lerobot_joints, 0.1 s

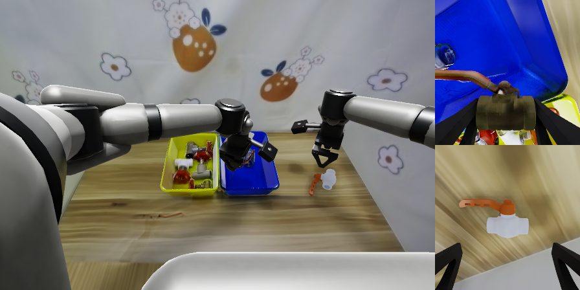R joints -49 41 -58 -86 -14 63 -70, 518 -281 122, -8 -14 -99, 87 -50 0, 88. L joints -56 23 -74 -93 -21 35 -72, 485 6 126, 0 0 -100, -89 45 1, 50. Torso joints 656. Base. Camera 65 59 638, 69 0 -72, 0 -100 0
{"right_j1.pos": -49.2, "right_j2.pos": 41.1, "right_j3.pos": -58.2, "right_j4.pos": -86.1, "right_j5.pos": -14.0, "right_j6.pos": 63.0, "right_j7.pos": -70.1, "right_grip.pos": 98, "left_j1.pos": -56.1, "left_j2.pos": 22.9, "left_j3.pos": -73.8, "left_j4.pos": -93.4, "left_j5.pos": -21.3, "left_j6.pos": 35.4, "left_j7.pos": -71.8, "left_grip.pos": 56, "t1.pos": 656.4, "forward.pos": 0.0, "left.pos": 0.0, "turn_left.pos": 0.0}

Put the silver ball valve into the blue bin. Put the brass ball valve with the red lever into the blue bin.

{"right_j1.pos": -47.2, "right_j2.pos": 42.4, "right_j3.pos": -58.2, "right_j4.pos": -84.3, "right_j5.pos": -14.0, "right_j6.pos": 62.8, "right_j7.pos": -68.8, "right_grip.pos": 99, "left_j1.pos": -52.9, "left_j2.pos": 16.4, "left_j3.pos": -73.1, "left_j4.pos": -84.3, "left_j5.pos": -24.4, "left_j6.pos": 31.7, "left_j7.pos": -72.0, "left_grip.pos": 11, "t1.pos": 656.4, "forward.pos": 0.0, "left.pos": 0.0, "turn_left.pos": -0.1}
